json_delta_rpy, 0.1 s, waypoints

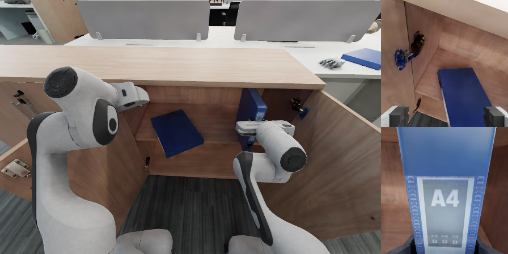R 427 -232 725, 93 -1 -36, 1 -100 6, 37. L 377 306 820, 67 0 -74, 25 -94 23, 75. Camera -59 38 1168, 70 4 -71, 5 -100 0

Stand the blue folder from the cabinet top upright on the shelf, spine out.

{"right": {"position": {"x": 67.1, "y": -5.0, "z": 10.5}, "rotation": {"roll": 3.4, "pitch": -0.7, "yaw": -0.9}, "grip": 0.34}, "left": {"position": {"x": 0.1, "y": 0.7, "z": -0.7}, "rotation": {"roll": 0.4, "pitch": -0.2, "yaw": -0.2}, "grip": 0.95}}
